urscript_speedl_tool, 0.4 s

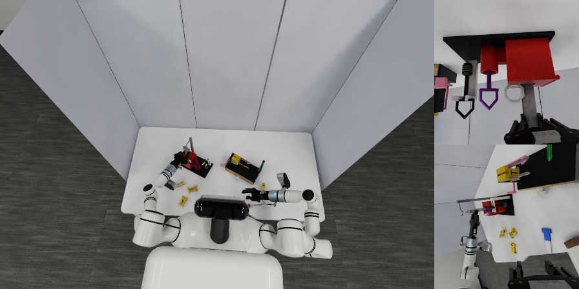R 155 1251 392, -79 57 21, 48 80 -37, 46. L -186 1310 664, 47 29 83, -87 0 50, 22. Camera 1458, 0 88 48, 100 0 0

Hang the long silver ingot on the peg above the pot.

speedl(in_tool([0.069, -0.019, 0.024, -0.12, 0.10, 0.52]), a=5) # right
rq_move(40) # right
speedl(in_tool([-0.001, 0.001, 0.000, 0.00, 0.00, 0.00]), a=5) # left
rq_move(108) # left
